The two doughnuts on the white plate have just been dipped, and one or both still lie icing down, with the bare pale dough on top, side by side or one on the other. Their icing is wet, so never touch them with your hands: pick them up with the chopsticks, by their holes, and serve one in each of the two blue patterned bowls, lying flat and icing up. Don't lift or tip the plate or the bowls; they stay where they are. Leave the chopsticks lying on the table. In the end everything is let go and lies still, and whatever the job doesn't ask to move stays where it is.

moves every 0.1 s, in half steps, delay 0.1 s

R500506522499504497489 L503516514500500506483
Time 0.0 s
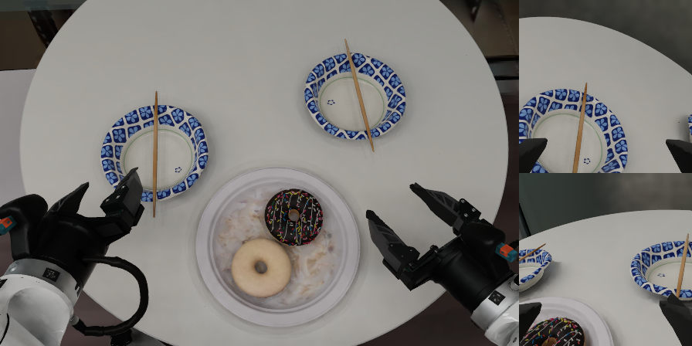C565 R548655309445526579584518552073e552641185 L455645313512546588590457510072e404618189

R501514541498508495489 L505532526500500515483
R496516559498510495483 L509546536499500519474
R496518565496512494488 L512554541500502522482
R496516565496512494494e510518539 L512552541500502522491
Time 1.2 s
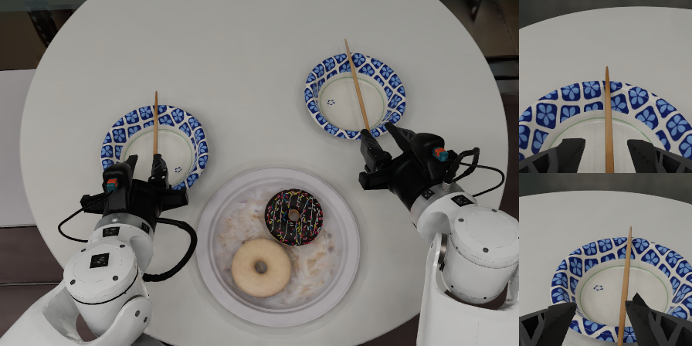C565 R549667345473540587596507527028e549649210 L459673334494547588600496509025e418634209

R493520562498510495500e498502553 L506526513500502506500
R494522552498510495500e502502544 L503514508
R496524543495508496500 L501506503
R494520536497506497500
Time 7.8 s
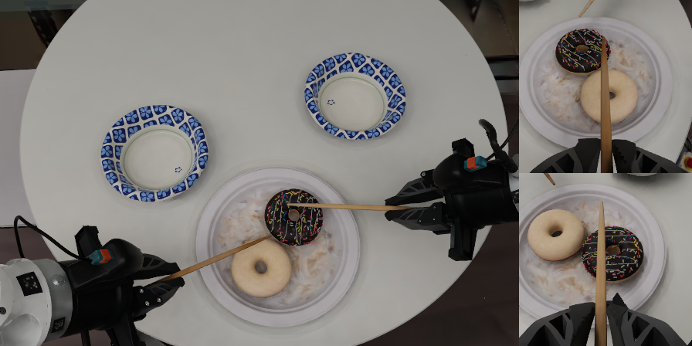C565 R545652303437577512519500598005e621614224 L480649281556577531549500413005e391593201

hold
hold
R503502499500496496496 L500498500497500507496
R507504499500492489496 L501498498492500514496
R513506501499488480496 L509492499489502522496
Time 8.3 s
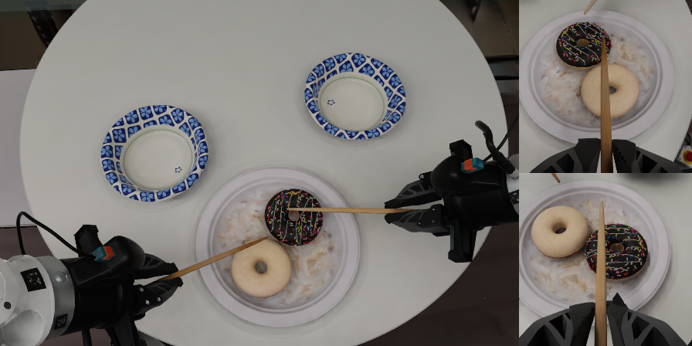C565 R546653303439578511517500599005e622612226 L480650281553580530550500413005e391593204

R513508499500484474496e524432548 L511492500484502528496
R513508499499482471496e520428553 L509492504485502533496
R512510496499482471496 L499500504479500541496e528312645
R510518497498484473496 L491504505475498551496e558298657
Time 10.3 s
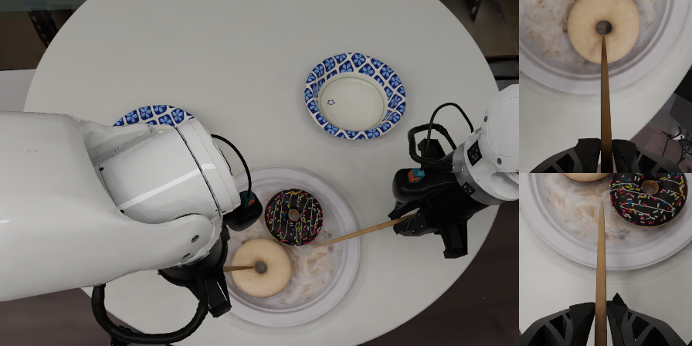C565 R550660301471596498492500600005e623597245 L487652282501600500549500413005e425543255

hold
R487514499 L506514502
R472528495 L511528504
R464536494 L515538506e540496523
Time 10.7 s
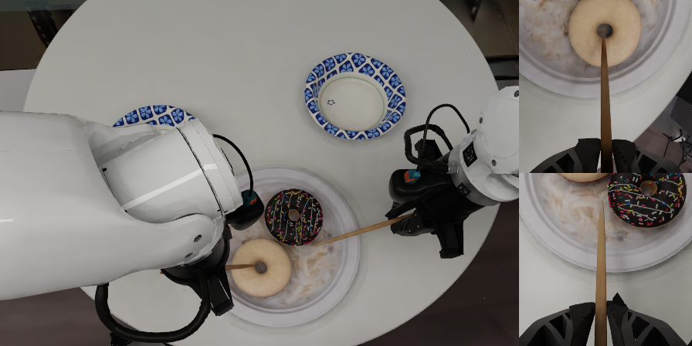C565 R547663301471596499493499600005e622599246 L488655283501600501549500413005e428543257

R465536495 L516538509e551490523
R467532496 L511532511
R470528494e487510516 L512530507
R480516496e495498513 L509520504e532494511
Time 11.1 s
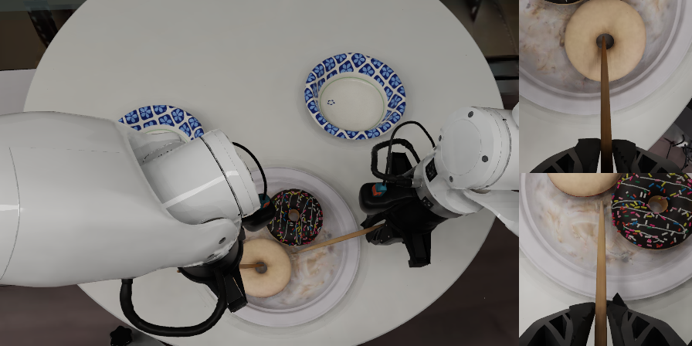C565 R540669300471596499492499600005e619604248 L491662285501600501548500413005e435543260

R491506496 L506510500499498497496e530480501
R490500498 L499504504504500495496
R486500497 L496508500506500491496
R487492495 L490508494508500486496
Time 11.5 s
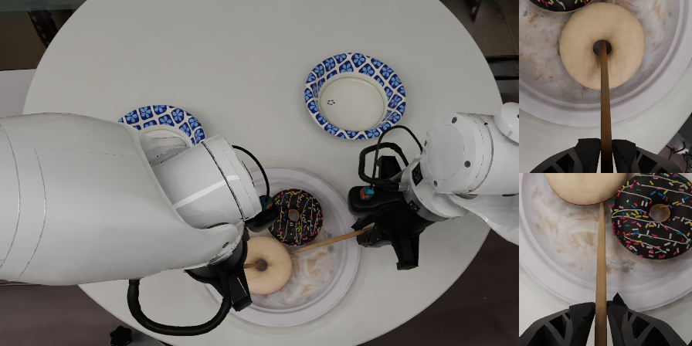C565 R538670300471596499493499600006e618604250 L492664285505600503549500413005e435542260

R491488496 L485510490509500482496e451506478
R490484498 L483512484507498481496e444508473
R491482496e501486509 L479510483510498480496
R489480496e503482510 L478510480512500477496
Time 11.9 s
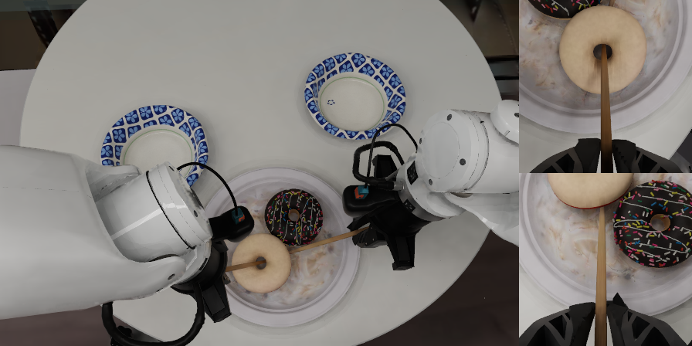C565 R536667299471596498492500600005e618603251 L489665284519597512549501413005e425544255

R491478494 L477512478510500476496
R488476491 L476514480512498477496
R487474490 L474514479512498475496
R485470490 L473514476511498472496
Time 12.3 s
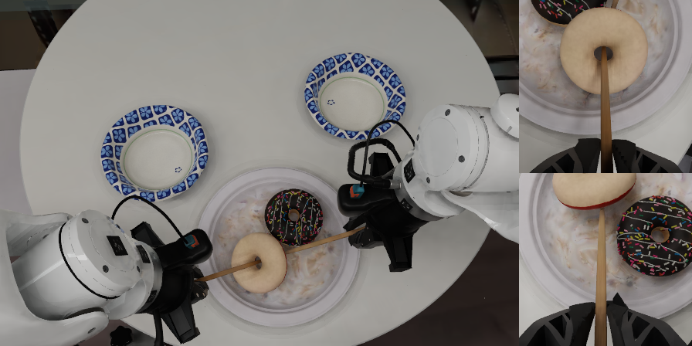C565 R534662297471596498493500600005e618601253 L485667282537590522548501412005e410549245

R481468488 L470514477514498471496
R479462487e499478514 L470512477514498469496e435548420
R479458487e500474517 L470510477515498467496e441552416
R488450493 L478500485515498467496
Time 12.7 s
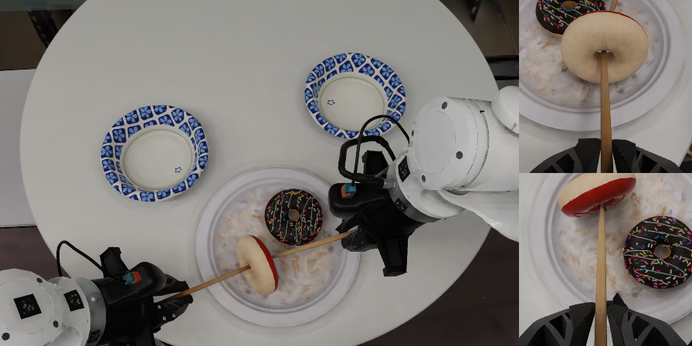C565 R530655295471596498493500600005e617599255 L480668279555578530548501412005e399557232

R492444493 L481492488515498467496
R500440500 L493488497518498466496
R507438505 L497490501518496466496
R494466519502508505495e507456505 L488498513510494480496
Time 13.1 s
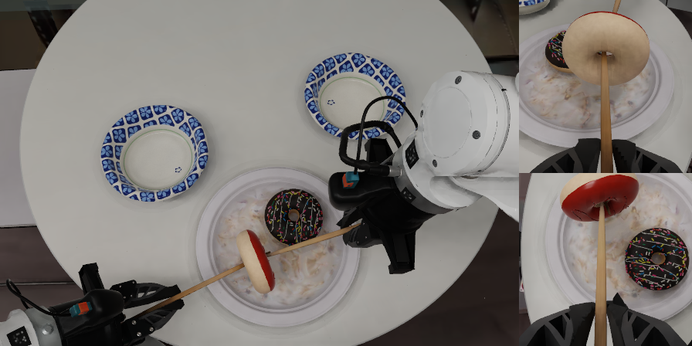C565 R530642294471596497492500600005e617592258 L478665277574553541548501412005e392565220

R480496533503514508495e505444509 L476506527502490494496
R476516544503520508495 L467504545503488499496
R467518551504524512495 L460506553503486497496
R470516542503520510495 L466504547501488496496e498514499
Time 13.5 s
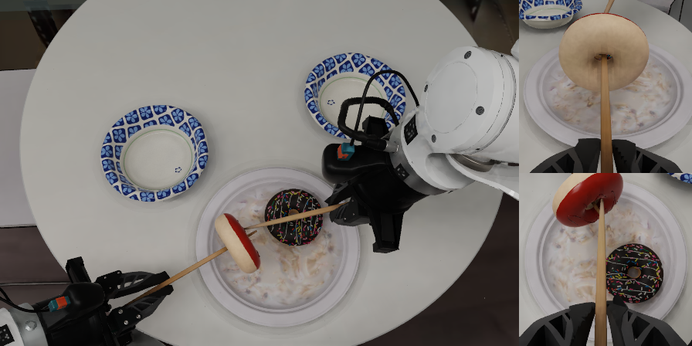C565 R523643302463593505506497600006e617585260 L472666285572550548555501417005e392569220

R467516540501518509495 L469506546501488498496e497514501
R459516548504522512495 L463504554503484497496
R466518542502520512495 L466504547503486497496
R464520537502518512495 L469506546503488497496
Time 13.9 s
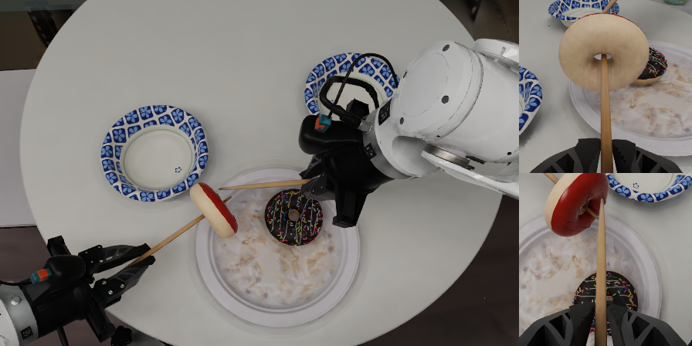C565 R516646311457589513520496598006e614587264 L465668295568548555563500422005e392571221

R454518546503520514495 L467504551503486497496
R456518540501518513495 L467504549503486499496
R456518540501520513495 L468504548503488499496
R452518545503522514495e471516525 L468506552503488497496
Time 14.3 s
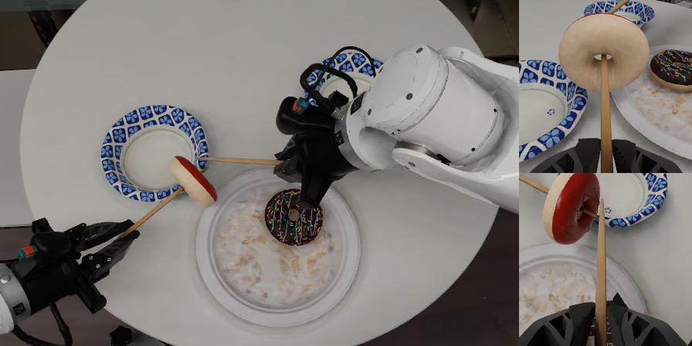C565 R507649321451584522535496594006e609592268 L458668304563546563570501429005e393573225

R451518541502520512495e471506525 L469506550503488497496
R460518542503518510495 L471506545501488496496e503518510
R457514537502516512495 L475504542501488498496e502518505
R467516530501514509495 L476502538503490499496
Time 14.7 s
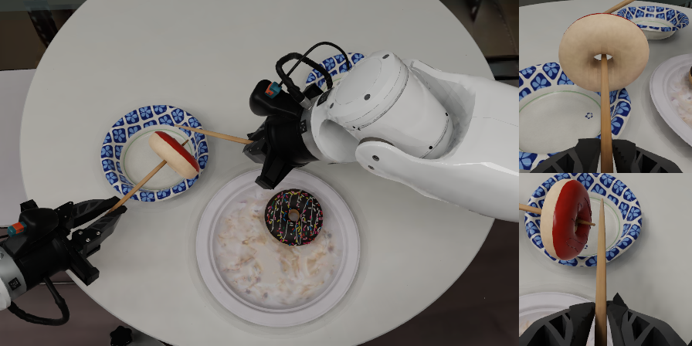C565 R497652330447579531548497588006e603596272 L452670314558544568576500435005e394575228

R471512525501512507495 L481500531503492499496
R480510518500508504495e483492515 L489502522501494498496
R481508514500506504495e488484514 L493500519
R487506516501506503495 L491500516501496498496
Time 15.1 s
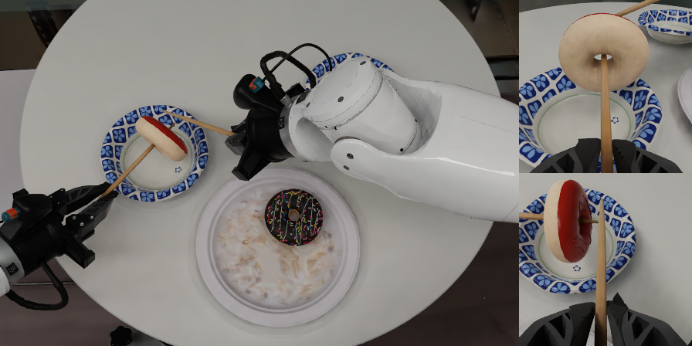C565 R492654334446576536554499584006e599598275 L449670319556543571579500438005e395576230

R487506510501504503495 L492500514
R489504511501504503495 L496502511501496498496
R490506509499504502495 L496500511
R488506508499504502495e490492509 L496500511
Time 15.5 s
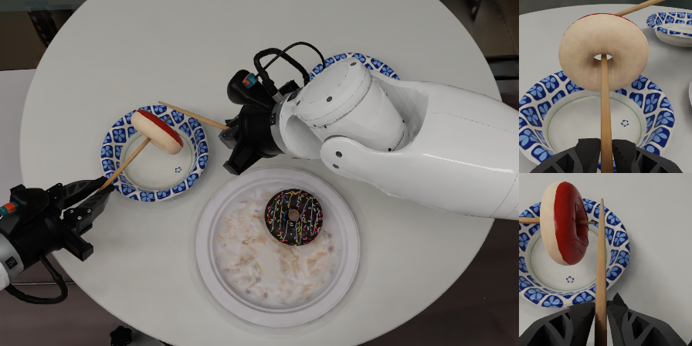C565 R490654336446575538556499583006e597598276 L447670321554542573580500440005e395577231

R488504508501504503495e493490508 L496500511502498501496
R493504508 L498500510
R497502503 L500500504
hold
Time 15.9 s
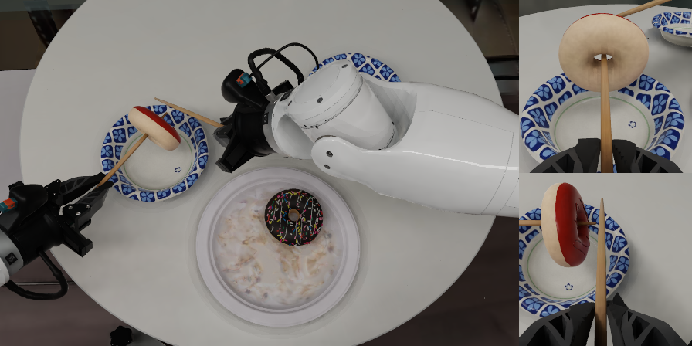C565 R488655337446575539558499582006e595597278 L447670323554542573581500441005e396577232

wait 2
R500524506498502499495 L505510509488498508496
R499548508 L507524516476498516496
R504566506 L514518519473500519496
R509568506 L512518518472500521496
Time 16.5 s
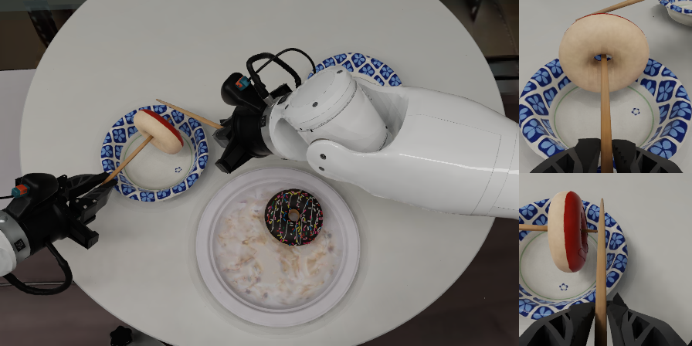C565 R488662339446575539558500581006e594599278 L447675325547558567582500442005e397574235

R509548504 L513508516481502514496
R506528500 L510502513488502508496
R500510500 L496498499493500506496
R499506497 L490490487
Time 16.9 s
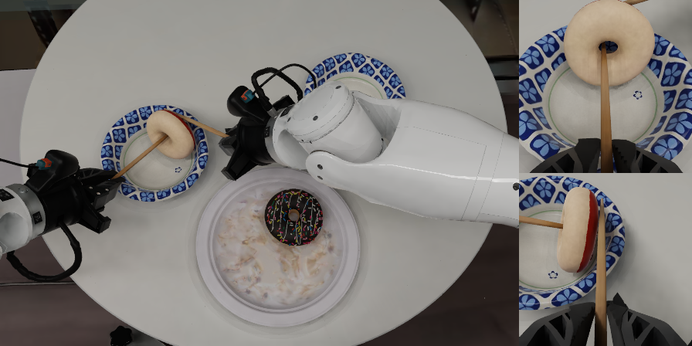C565 R489668340447575539559500581006e593601278 L449676327543568560581500441005e399570238

R497504497 L472488463
R498504495 L460486445
R498504495 L467488454e473498439
R490502483 L470502456496500500496e478504448
